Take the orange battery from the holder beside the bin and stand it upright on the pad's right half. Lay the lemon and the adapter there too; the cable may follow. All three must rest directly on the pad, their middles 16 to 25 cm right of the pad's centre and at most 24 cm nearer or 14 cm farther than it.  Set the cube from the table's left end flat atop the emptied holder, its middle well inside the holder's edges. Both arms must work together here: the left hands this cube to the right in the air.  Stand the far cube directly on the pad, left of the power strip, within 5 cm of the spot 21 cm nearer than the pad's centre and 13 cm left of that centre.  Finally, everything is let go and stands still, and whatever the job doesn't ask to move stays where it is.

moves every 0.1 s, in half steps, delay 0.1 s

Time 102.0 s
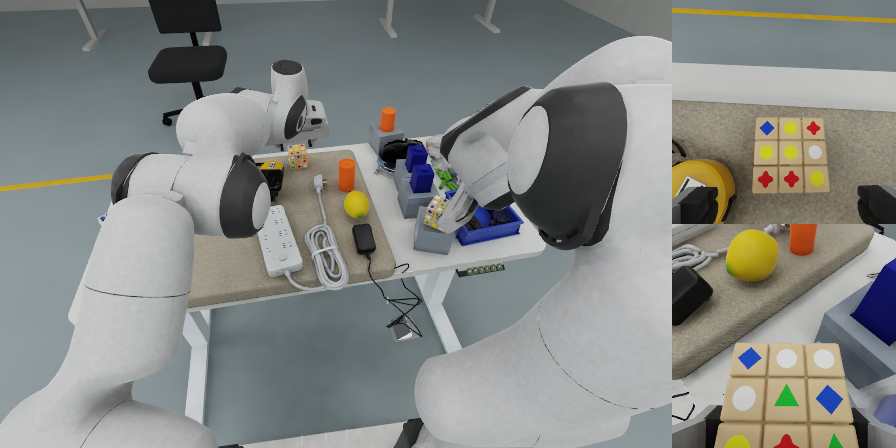C546 R569653405458587527555500584057e563538302 L472650475497595531598497521077e451582344

R502510523 L485490516505500509500
R502506523 L485490516505500509500
R503504521 L485490516505500509500
R503504521 L485490516505500509500
R503506521 L485490516505500509500
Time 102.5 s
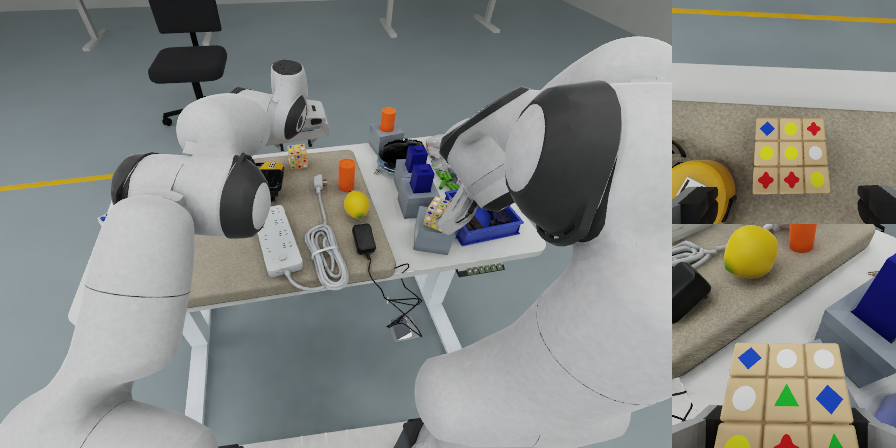C546 R570654405458587527555500584057e563538303 L472650476496595531598497521077e451582344

R503506521 L488492514505500507500
R503506521 L492494509
R503506521 L495498505
R503506521
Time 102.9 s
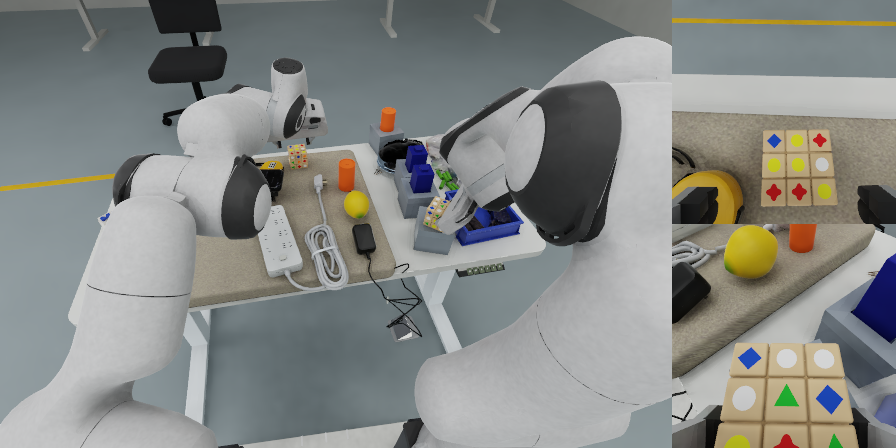C546 R570654406458587527555500584057e563538303 L470649477494594533598500520077e451583344

R501506518
R500504512
R501504508
R500502502
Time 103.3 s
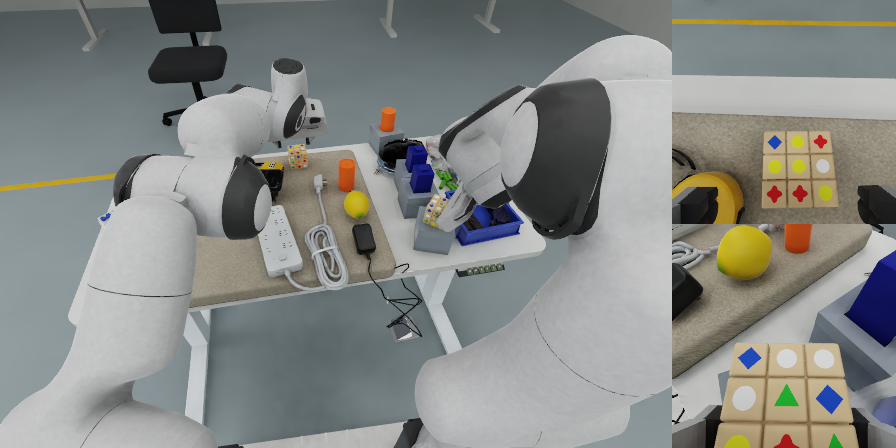C546 R570654408458587527555500584057e563539306 L470649477493594533598500520077e451583344

hold
R501502496
R501502494
R499502494
R499502494
R499502494
R499502494
R499502494
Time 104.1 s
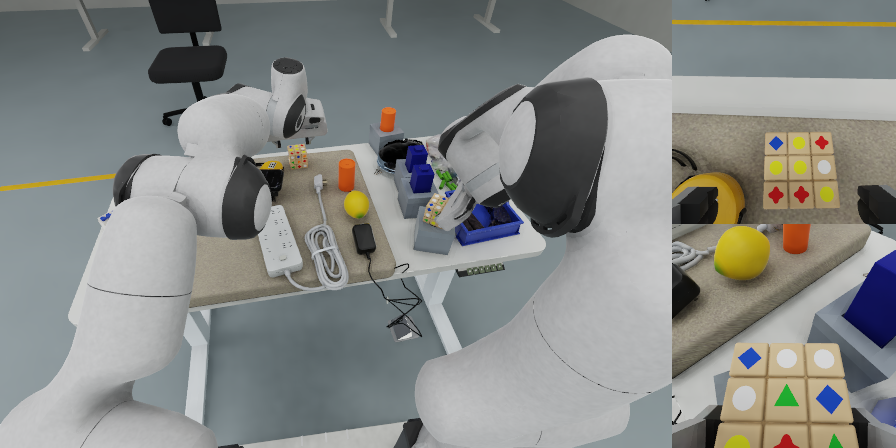C546 R570654409459587527555500584057e563539306 L470649478493594533598500520077e451583344

R499502494
R499502494
R499502494
R499502494500498500522 L506510503
R499502494500498500522 L509518508
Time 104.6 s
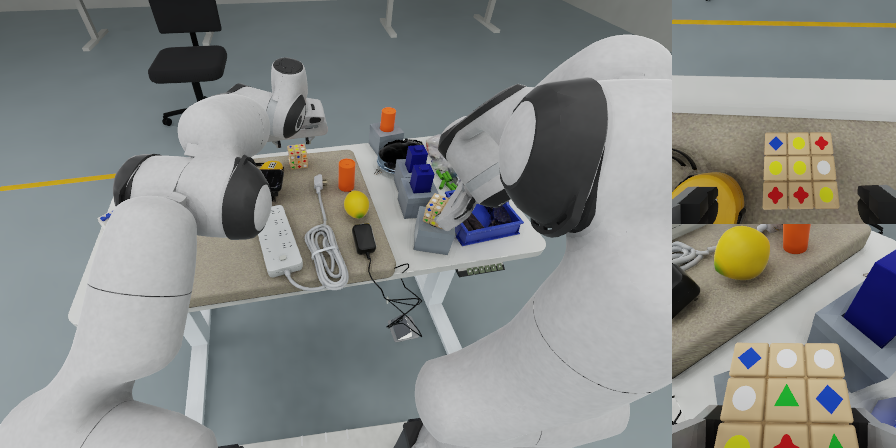C546 R570654409459587527555500584060e563539306 L470649478493594533598500521077e451584345

R499502494500498500516 L510528512
L512532514
R509476491 L509534518
R519454485 L505534519
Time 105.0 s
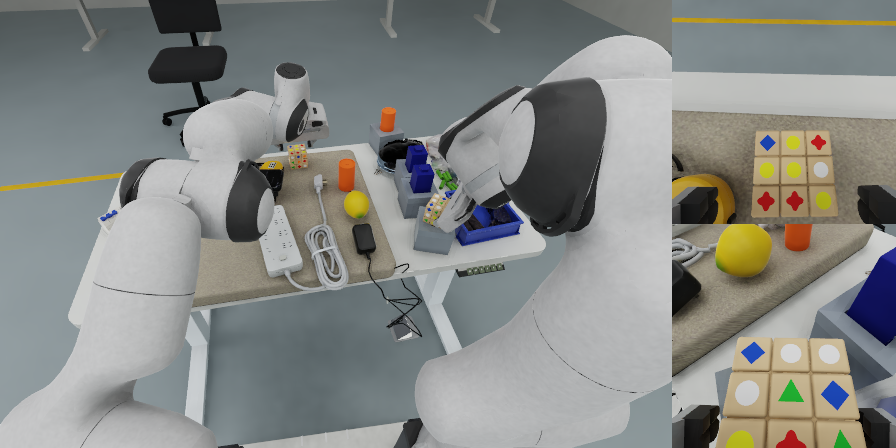C546 R570655408459587527555500584077e564539306 L471653478493594533598500521077e452586346

R530430478 L503532519
R535410471 L499532518
R536406467492502489500 L497530518
R532410465481504477500 L497528518
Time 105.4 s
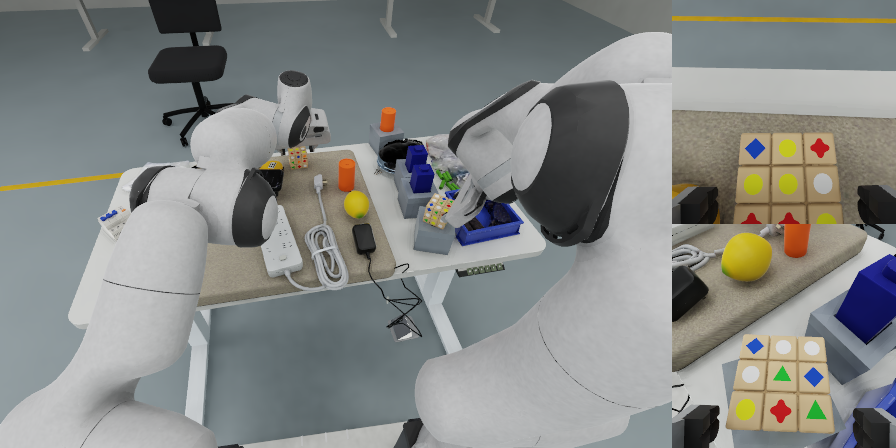C546 R574648407459587527553499585077e564538301 L472658480493594533598500521077e452591347

R528416466475504466500 L497524518
R523422471470504459500 L495520515
R524424476469504454500 L496510512
R527426480469506453500 L494504509
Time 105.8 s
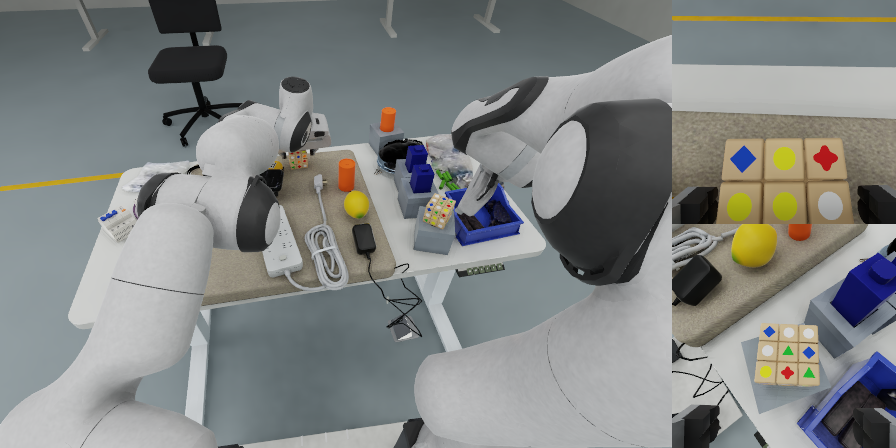C546 R579637402474595516552500585077e564537291 L472662482492594533598501520077e453596349

R529428484472508457500 L495498507
R531430485476508460500 L495496505
R526446490482508473500 L493498503
R519464493489506482500 L493498503
